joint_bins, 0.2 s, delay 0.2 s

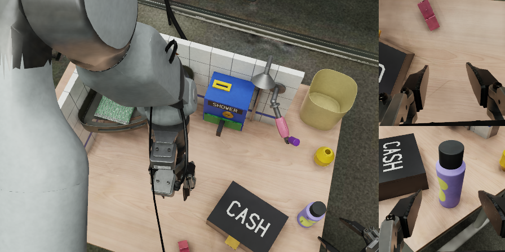R joints -94 34 27 109 30 -1 -36, 347 -166 92, 47 73 -50, 84 -54 -1, 69. L joints -67 -80 145 -111 -9 -34 10, 299 187 129, -26 -11 -96, -20 98 -6, 43. Camera 83 78 994, 41 14 -90, 32 -95 0

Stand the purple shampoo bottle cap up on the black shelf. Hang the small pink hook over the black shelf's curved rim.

128 128 128 128 128 128 128 174 141 145 116 122 109 148 144 111
